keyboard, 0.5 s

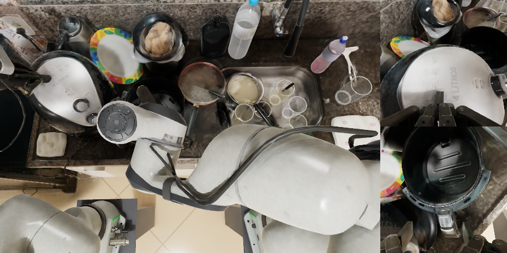R -191 735 242, -17 94 31, 53 35 -78, 74. L -435 653 347, 46 81 35, 60 0 -80, 1. Camera 974, 0 96 29, 100 0 0

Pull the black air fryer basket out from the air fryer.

R> d30 f28 s3 k9 e10 l2 x1 L> x1
